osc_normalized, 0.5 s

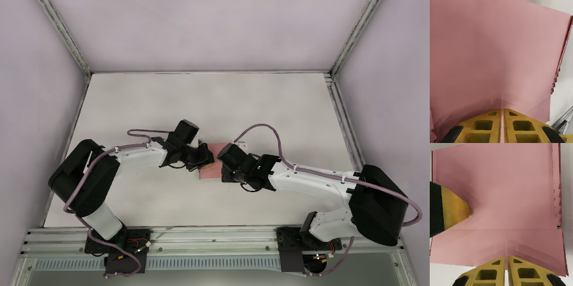R 216 -56 75, 43 27 -86, 7 -96 -27, 0. L 259 3 52, 11 -66 -74, 13 -73 67, 0. Camera -112 -3 852, 49 -1 -87, -1 -100 0

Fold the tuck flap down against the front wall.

[-0.017, -0.002, -0.082, 0.007, -0.177, -0.054, 1.00, 0.001, 0.001, 0.005, 0.000, 0.000, 0.000, 1.00]
